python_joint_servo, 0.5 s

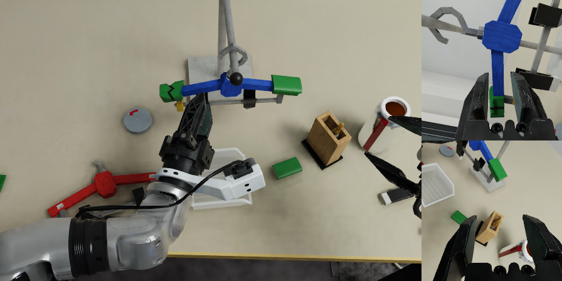R joints -8 -64 -23 -15 30 26 60, 309 -213 212, 69 62 -38, 72 -55 42, 48. L joints -61 35 -77 -16 -12 57 40, 391 10 159, 96 -28 8, 0 -26 -97, 24. Camera 68 -2 670, 46 0 -89, 0 -100 0
right.servo_j([-0.139, -1.113, -0.398, -0.255, 0.525, 0.458, 1.045])
right.gripper.move(0.048)
left.servo_j([-1.070, 0.607, -1.352, -0.272, -0.209, 0.996, 0.704])
left.gripper.move(0.024)

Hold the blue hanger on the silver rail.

right.servo_j([-0.137, -1.110, -0.399, -0.253, 0.526, 0.457, 1.043])
left.servo_j([-1.100, 0.589, -1.347, -0.197, -0.209, 0.947, 0.671])
left.gripper.move(0.023)
